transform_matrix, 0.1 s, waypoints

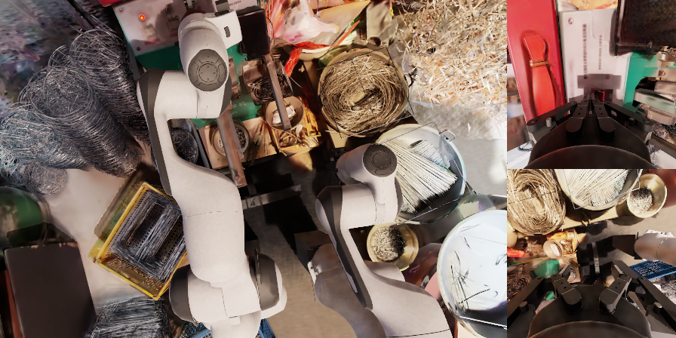R 332 -170 808, 1 0 -100, -100 2 -1, 85. L 773 174 1040, 78 10 -62, -61 -12 -78, 1. Camera 285 96 1752, 10 -1 -99, -15 -99 0
right matrix: -0.016 -1.000 0.009 0.332 -1.000 0.016 0.002 -0.170 -0.003 -0.009 -1.000 0.808; gripper: 0.085
left matrix: 0.151 -0.609 0.779 0.773 -0.988 -0.119 0.098 0.174 0.033 -0.784 -0.620 1.040; gripper: 0.001

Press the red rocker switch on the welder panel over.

left matrix: 0.156 -0.611 0.776 0.778 -0.987 -0.125 0.100 0.171 0.036 -0.782 -0.622 1.037; gripper: 0.000
